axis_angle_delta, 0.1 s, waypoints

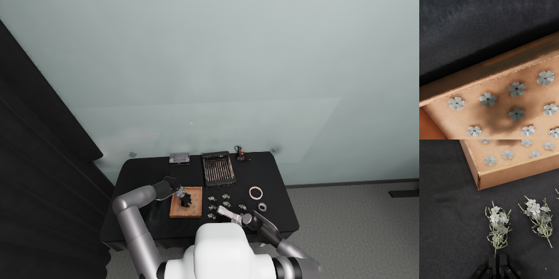R 325 -25 15, 30 68 -67, 91 -41 0, 4. L 421 165 39, -11 -23 -97, 92 -40 -1, 19. Camera -63 29 1277, 65 -1 -76, -3 -100 -1

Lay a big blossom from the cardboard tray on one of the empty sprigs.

right position: -0.1 0.0 0.0; rotation: 0.40 0.41 -0.82 0.1; gripper: 0.0
left position: 0.1 -0.7 1.4; rotation: -0.94 -0.19 0.26 0.7; gripper: 1.2
